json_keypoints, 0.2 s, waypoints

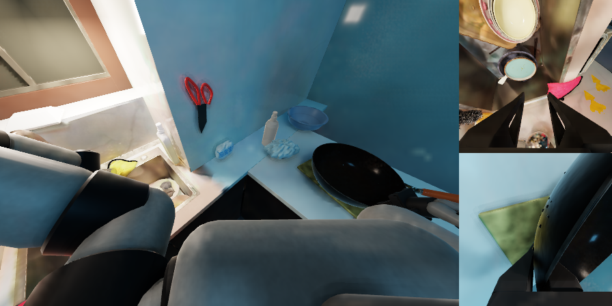R 280 -515 85, 45 9 -89, 84 31 46, 7. L 236 519 89, -43 21 -88, -79 -55 25, 41. Base. Camera 63 61 591, 70 -1 -72, -1 -100 0
{"right": {"points": [225.5, -525.6, 191.6, 268.7, -519.4, 79.0, 291.0, -511.2, 91.2]}, "left": {"points": [286.7, 494.0, 194.9, 211.3, 502.4, 97.1, 259.8, 536.3, 81.7]}, "base": [0.0, 0.0, 0.000]}

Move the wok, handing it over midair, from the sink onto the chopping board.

{"right": {"points": [226.3, -525.3, 192.9, 272.2, -518.2, 81.8, 288.9, -512.0, 90.9]}, "left": {"points": [286.9, 493.5, 194.9, 211.2, 501.7, 97.2, 260.4, 536.0, 81.6]}}
